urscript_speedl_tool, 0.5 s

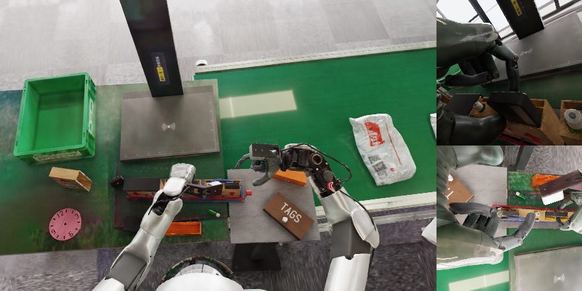R 95 971 359, -56 43 -71, -66 28 69, 71, tips 23 101 125, 22 184 122, 2 108 56, -15 114 66, -36 110 60. L -108 1140 391, 0 100 -2, -19 -2 -98, 14, tips 21 -117 120, 23 -140 122, 2 -109 60, -15 -115 69, -37 -114 64. Camera 1300, -1 90 43, 100 1 0

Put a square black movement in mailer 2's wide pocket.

speedl(in_tool([0.000, 0.000, 0.000, 0.00, 0.00, 0.00]), a=5) # right
rq_move(43) # right
set_thumb([0.000, -0.002, 0.001]) # right
set_index([0.000, 0.000, 0.000]) # right
set_middle([0.000, 0.000, 0.000]) # right
set_ring([0.000, 0.000, 0.000]) # right
set_little([0.000, 0.000, 0.000]) # right
speedl(in_tool([0.000, 0.000, 0.015, 0.00, 0.00, 0.00]), a=5) # left
rq_move(255) # left
set_thumb([0.000, 0.000, 0.000]) # left
set_index([0.000, 0.000, 0.000]) # left
set_middle([0.000, 0.000, 0.000]) # left
set_ring([0.000, 0.000, 0.000]) # left
set_little([0.000, 0.000, 0.000]) # left
